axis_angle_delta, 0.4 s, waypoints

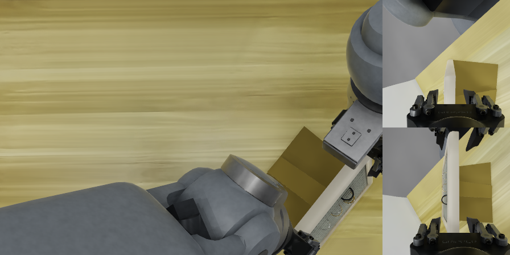R 358 -189 206, -41 -21 -89, 56 71 -43, 47. L 251 -102 205, -26 -47 -84, 52 66 -53, 48. Camera 415 72 829, -1 -2 -100, 1 -100 2

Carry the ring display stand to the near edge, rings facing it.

right position: -0.3 -0.2 -0.4; rotation: -0.67 -0.70 0.24 0.3; gripper: 0.0
left position: -0.2 -0.3 -0.4; rotation: 0.03 0.97 -0.24 0.6; gripper: 0.0
